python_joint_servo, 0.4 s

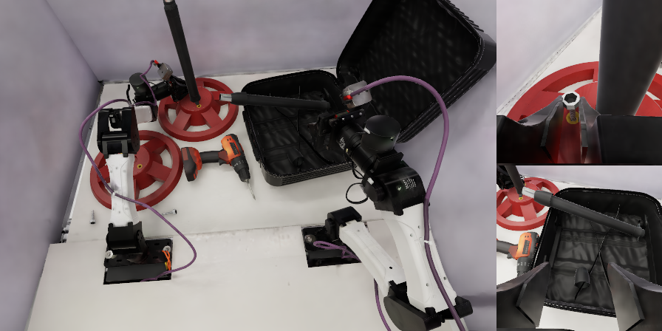R joints 13 30 55 -37 -4 0, 211 -242 330, 94 28 -21, 29 -96 -1, 67. L joints -1 150 105 50 63 0, 616 151 94, 45 -89 3, -89 -45 -6, 18. Camera -200 -33 870, 49 -2 -87, -7 -100 -2
right.servo_j([0.224, 0.526, 0.964, -0.646, -0.066, 0.004])
right.gripper.move(0.067)
left.servo_j([-0.012, 2.624, 1.827, 0.865, 1.094, 0.004])
left.gripper.move(0.018)

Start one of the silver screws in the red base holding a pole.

right.gripper.move(0.068)
left.servo_j([-0.013, 2.625, 1.813, 0.845, 1.084, 0.006])
left.gripper.move(0.000)
